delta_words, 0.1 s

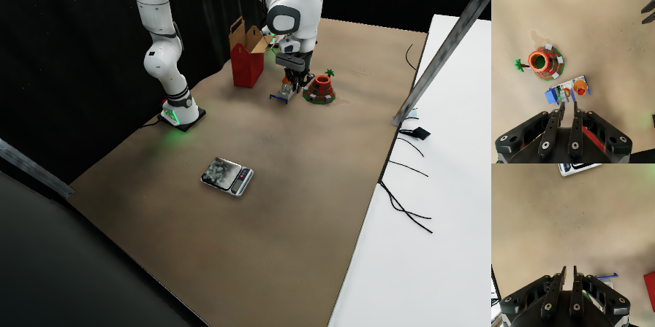R 195 551 823, -1 100 0, -75 0 66, 20. L 209 516 1092, 0 100 0, -79 0 -62, 24. Camera 771, -5 80 60, 100 6 0

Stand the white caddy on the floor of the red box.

R right 0 tipaway 0 close 1 L left 2 down 6 near 3 ccw 5 close 1
